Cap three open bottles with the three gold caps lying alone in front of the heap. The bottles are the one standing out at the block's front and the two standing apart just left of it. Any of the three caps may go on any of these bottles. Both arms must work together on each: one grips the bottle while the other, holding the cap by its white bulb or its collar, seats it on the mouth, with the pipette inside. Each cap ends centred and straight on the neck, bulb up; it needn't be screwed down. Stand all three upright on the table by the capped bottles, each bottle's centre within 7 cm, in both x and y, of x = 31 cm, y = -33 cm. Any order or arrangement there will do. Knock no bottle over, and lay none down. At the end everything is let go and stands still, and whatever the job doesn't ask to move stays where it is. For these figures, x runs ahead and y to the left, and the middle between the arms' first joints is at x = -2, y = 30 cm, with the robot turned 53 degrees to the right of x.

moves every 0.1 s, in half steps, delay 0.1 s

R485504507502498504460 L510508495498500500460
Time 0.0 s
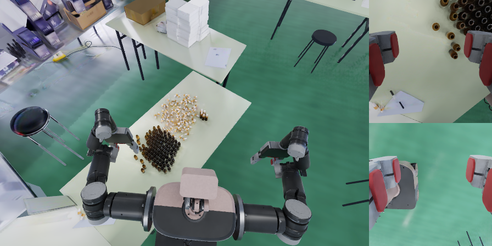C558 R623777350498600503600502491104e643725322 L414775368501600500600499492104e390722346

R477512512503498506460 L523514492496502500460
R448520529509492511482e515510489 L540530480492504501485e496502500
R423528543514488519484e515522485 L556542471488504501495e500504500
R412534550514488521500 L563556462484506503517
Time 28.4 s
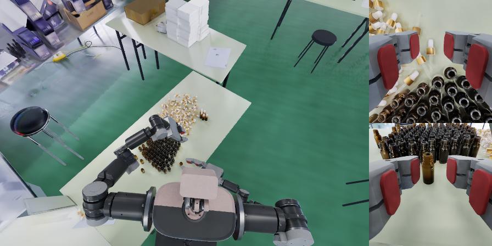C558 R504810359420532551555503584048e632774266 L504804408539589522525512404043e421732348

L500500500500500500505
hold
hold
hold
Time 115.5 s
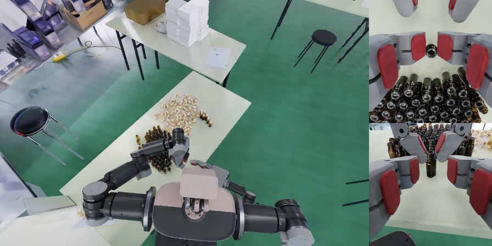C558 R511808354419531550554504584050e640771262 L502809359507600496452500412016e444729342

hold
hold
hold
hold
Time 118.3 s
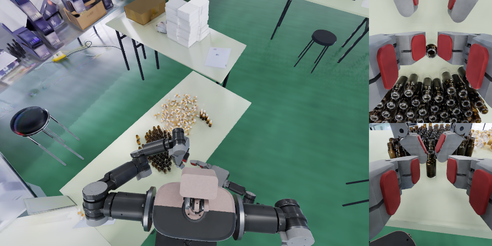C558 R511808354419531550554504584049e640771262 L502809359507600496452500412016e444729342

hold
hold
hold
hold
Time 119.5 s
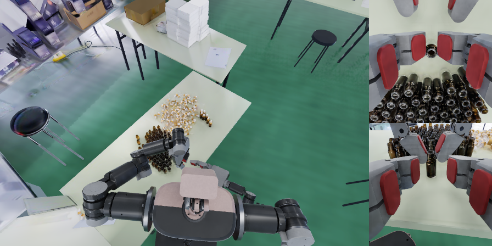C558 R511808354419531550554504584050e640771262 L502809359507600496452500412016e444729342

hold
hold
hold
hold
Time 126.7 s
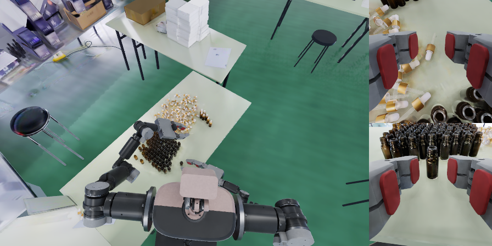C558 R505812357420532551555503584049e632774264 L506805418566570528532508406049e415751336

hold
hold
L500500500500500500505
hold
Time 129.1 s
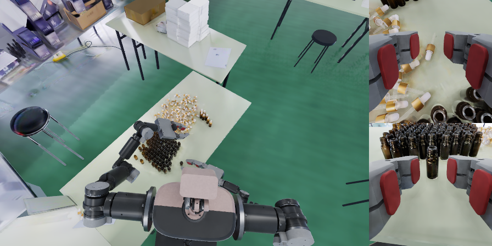C558 R505812357420532551555503584048e632774264 L506805418566570528532508406043e415751336

L500500500500500500505
hold
hold
hold
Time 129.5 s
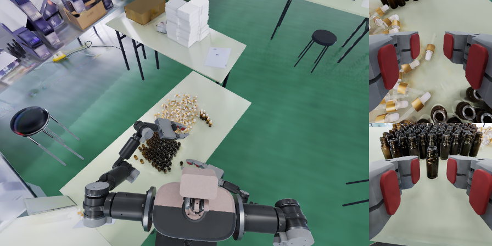C558 R505812357420532551555503584049e632774264 L506805418566570528532508406046e415751336

hold
hold
hold
L500500500500500500505
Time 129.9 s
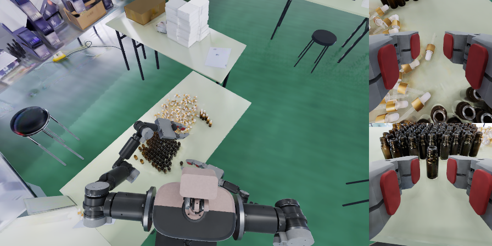C558 R505812357420532551555503584050e632774264 L506805418566570528532508406048e415751336

hold
hold
hold
L500500500500500500506
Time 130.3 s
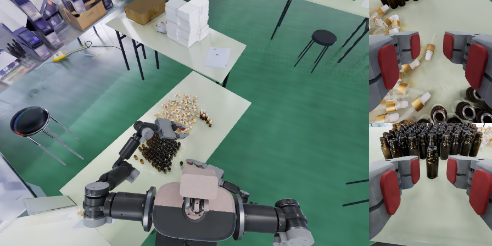C558 R505812357420532551555503584050e632774264 L506805418566570528532508406048e415751336

hold
hold
hold
L500500500500500500505
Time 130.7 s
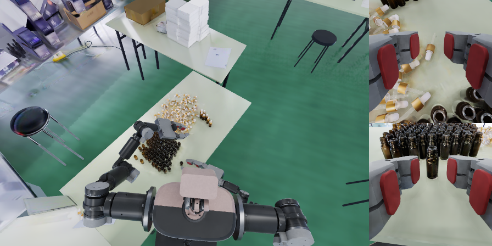C558 R505812357420532551555503584050e632774264 L506805418566570528532508406049e415751336

hold
hold
L500500500500500500505
hold
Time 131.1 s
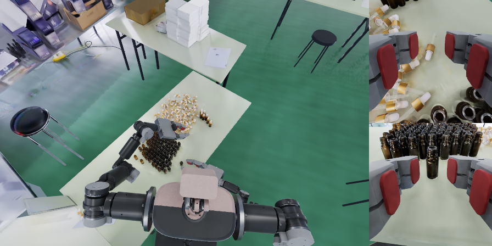C558 R505812357420532551555503584050e632774264 L506805418566570528532508406049e415751336

hold
hold
L500500500500500500506
hold
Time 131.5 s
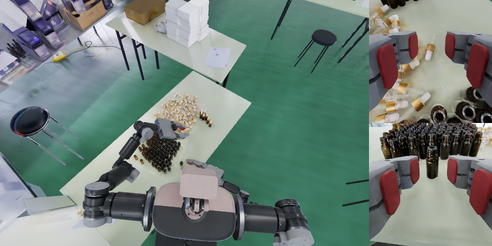C558 R505812357420532551555503584050e632774264 L506805418566570528532508406048e415751336

hold
hold
L500500500500500500505
hold
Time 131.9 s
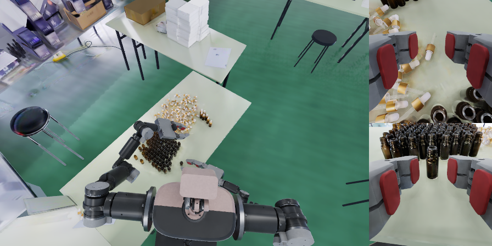C558 R505812357420532551555503584050e632774264 L506805418566570528532508406046e415751336

hold
L500500500500500500506
hold
hold
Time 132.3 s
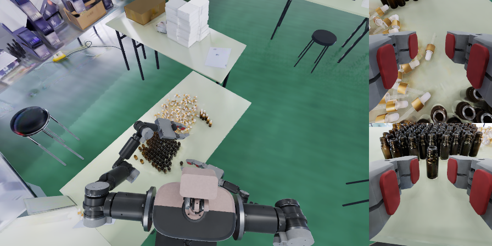C558 R505812357420532551555503584049e632774264 L506805418566570528532508406045e415751336

hold
L500500500500500500506
hold
hold
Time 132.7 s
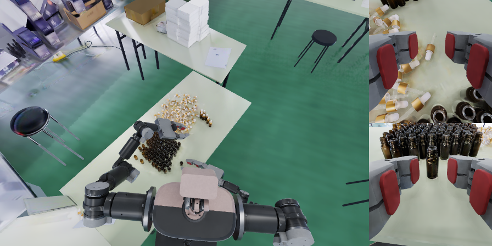C558 R505812357420532551555503584049e632774264 L506805418566570528532508406044e415751336

hold
L498500500500500500505
hold
hold
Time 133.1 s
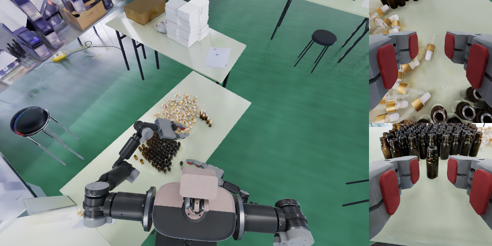C558 R505812357420532551555503584048e632774264 L506805418566570528532508406043e415751336

hold
hold
hold
hold
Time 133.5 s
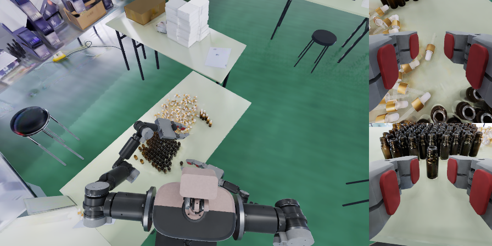C558 R505812357420532551555503584048e632774264 L506805418566570528532508406042e415751336

L500500500500500500506
hold
hold
hold
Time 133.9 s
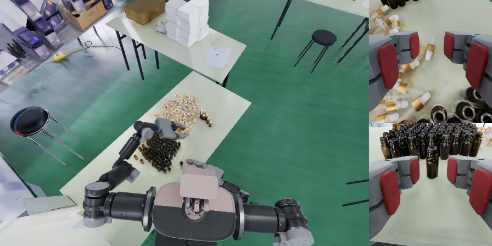C558 R505812357420532551555503584048e632774264 L506805418566570528532508406043e415751336

L500500500500500500505
hold
hold
hold
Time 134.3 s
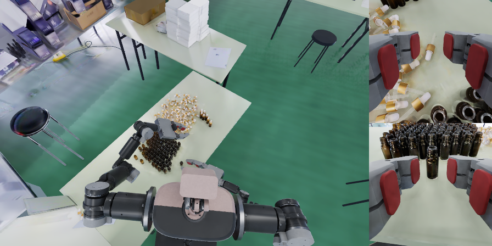C558 R505812357420532551555503584048e632774264 L506805418566570528532508406046e415751336

hold
hold
hold
L500500500500500500506
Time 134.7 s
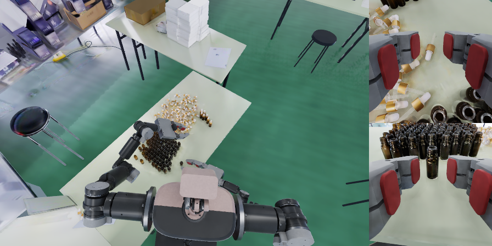C558 R505812357420532551555503584049e632774264 L506805418566570528532508406048e415751336

hold
hold
hold
L500500500500500500505
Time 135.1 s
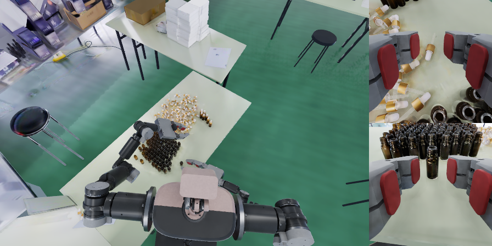C558 R505812357420532551555503584049e632774264 L506805418566570528532508406049e415751336

hold
hold
hold
hold
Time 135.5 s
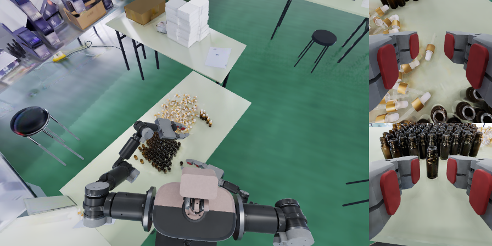C558 R505812357420532551555503584050e632774264 L506805418566570528532508406049e415751336

hold
hold
L500500500500500500505
hold
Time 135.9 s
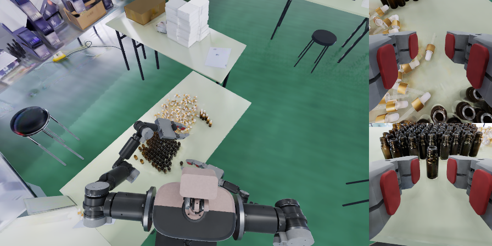C558 R505812357420532551555503584050e632774264 L506805418566570528532508406048e415751336

hold
hold
L500500500500500500506
hold
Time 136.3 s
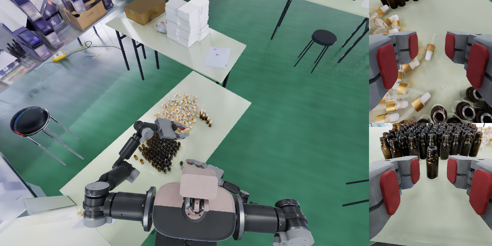C558 R505812357420532551555503584050e632774264 L506805418566570528532508406048e415751336

hold
hold
L500500500500500500506
hold
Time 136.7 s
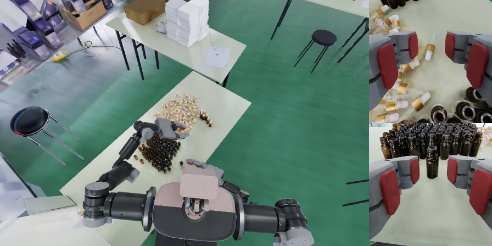C558 R505812357420532551555503584050e632774264 L506805418566570528532508406047e415751336

hold
hold
hold
hold
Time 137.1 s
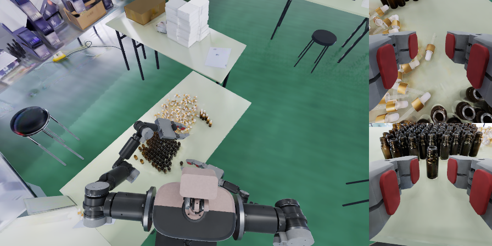C558 R505812357420532551555503584050e632774264 L506805418566570528532508406046e415751336

hold
L500500500500500500506
hold
hold
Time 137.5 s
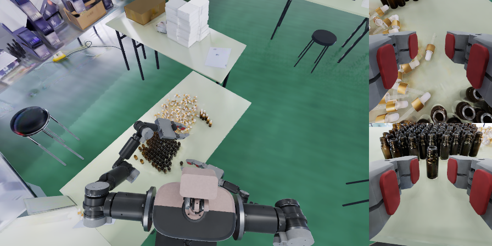C558 R505812357420532551555503584050e632774264 L506805418566570528532508406044e415751336

hold
L500500500500500500505
hold
hold
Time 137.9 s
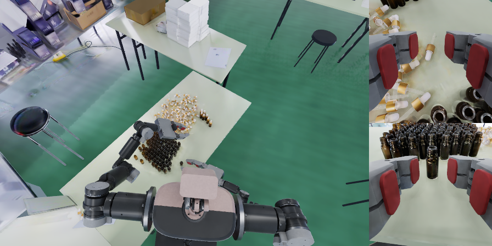C558 R505812357420532551555503584049e632774264 L506805418566570528532508406043e415751336

hold
hold
hold
hold
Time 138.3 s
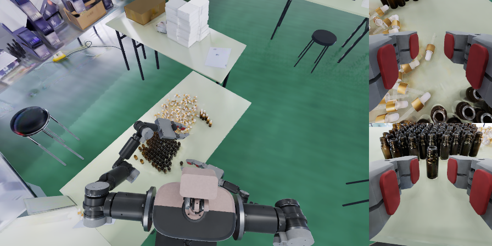C558 R505812357420532551555503584049e632774264 L506805418566570528532508406042e415751336

L500500500500500500506
R490510505 L506516501500504500488
R481518510 L512532503500508500484
R477514512 L510538503
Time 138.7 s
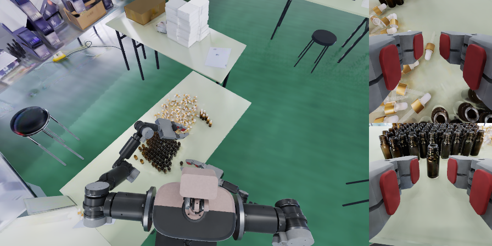C558 R503814358420532551555503584048e630775264 L507809418567570526529508405025e416751336

R475510514 L508538501500502500507
R483506512 L504528500
R493502507 L500516498
R496500502 L500510498498500500506
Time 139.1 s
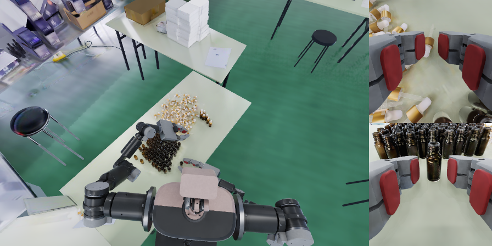C558 R499816360420532551555503584048e626776266 L508814418567570526528508404029e417750337

L500510500498502500506
L502508502
L502506504
L502508504500500500505
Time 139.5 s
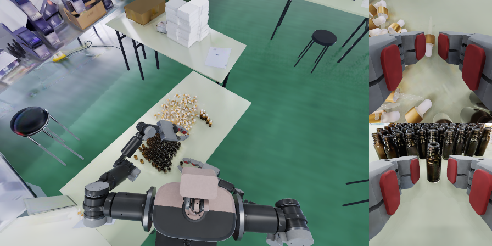C558 R499816360420532551555503584048e625776266 L509817418567570524528507404032e417749338

L503508506500500500505
L503506506
L503504506
L502502502500500500506
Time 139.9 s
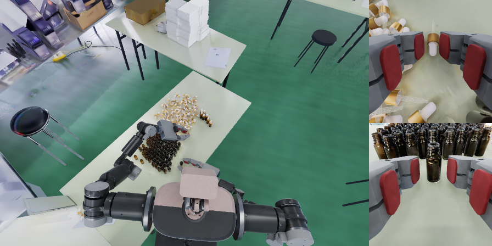C558 R499816360420532551555503584048e625776266 L509817420567570525528507404032e418748338

Re507498507
Re507498507
hold
hold
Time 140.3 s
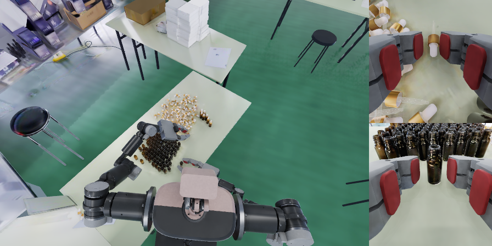C558 R499815361420532551555503584048e626776267 L509817420567569525528507404032e418748338

hold
hold
hold
hold
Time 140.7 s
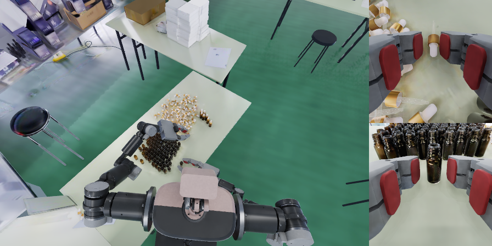C558 R499816361420532551555503584049e626776267 L509817420567569525528507404031e418748338

hold
hold
hold
hold
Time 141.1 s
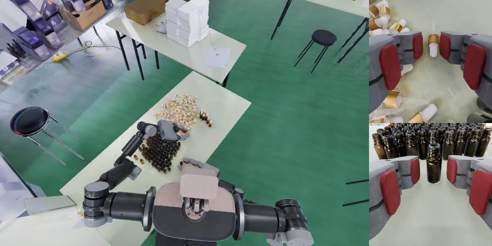C558 R499816361420532551555503584049e626776267 L509817420567569525528507404031e418748338

hold
hold
hold
hold
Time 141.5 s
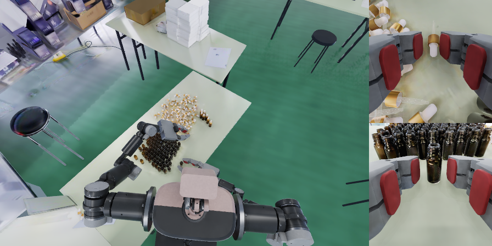C558 R499816361420532551555503584050e626776267 L509817420567569525528507404031e418748338

hold
hold
hold
hold
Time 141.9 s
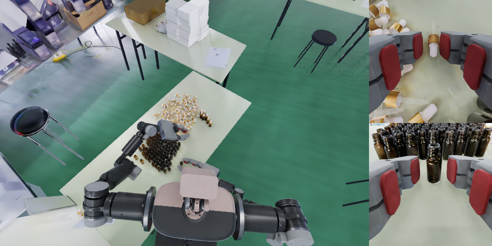C558 R499816360420532551555503584050e626776267 L509817420567569525528507404031e418748338

hold
hold
hold
hold
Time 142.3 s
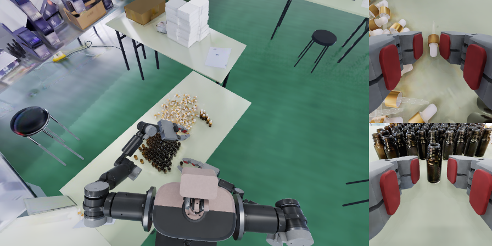C558 R499816361420532551555503584050e626776267 L509817420567569525528507404031e418748338

hold
hold
hold
hold
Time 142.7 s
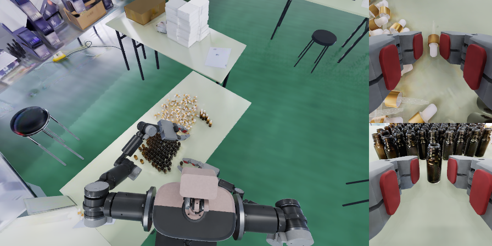C558 R499816361420532551555503584050e626776267 L509817420567569525528507404031e418748338

hold
hold
hold
hold
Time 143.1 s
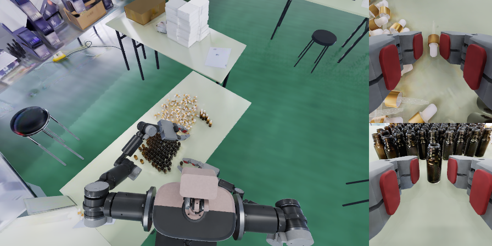C558 R499816361420532551555503584050e626776267 L509817420567569525528507404031e418748338

hold
hold
hold
hold
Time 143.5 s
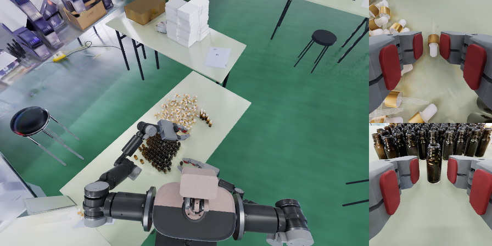C558 R499816361420532551555503584050e626776267 L509817420567569525528507404031e418748338

hold
hold
hold
hold
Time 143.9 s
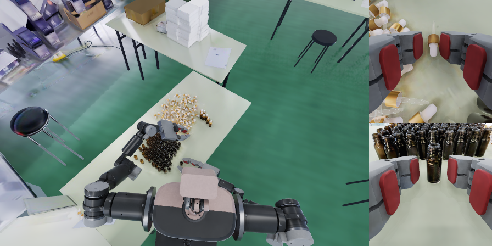C558 R499816361420532551555503584049e626776267 L509817420567569525528507404031e418748338

hold
hold
hold
hold
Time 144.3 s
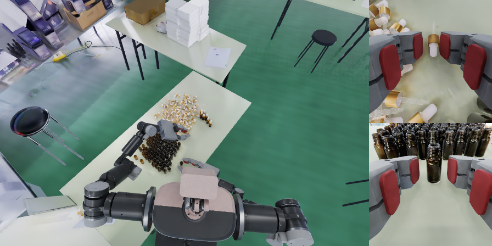C558 R499816361420532551555503584049e626776267 L509817420567569525528507404031e418748338

hold
hold
hold
hold
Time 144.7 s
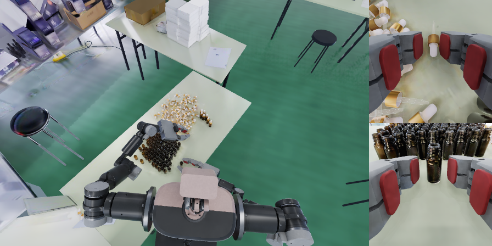C558 R499816361420532551555503584048e626776267 L509817420567569525528507404031e418748338

hold
hold
hold
hold
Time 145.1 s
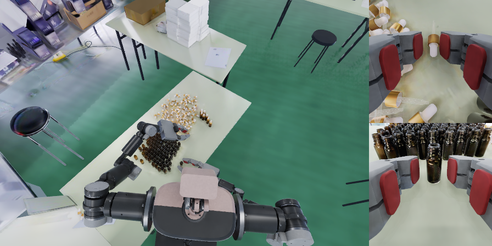C558 R499816361420532551555503584048e626776267 L509817420567569525528507404031e418748338

hold
hold
hold
hold
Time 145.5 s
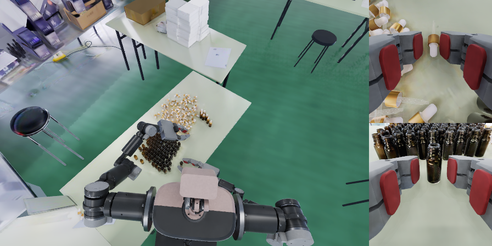C558 R499816361420532551555503584048e626776267 L509817420567569525528507404031e418748338

hold
hold
hold
hold
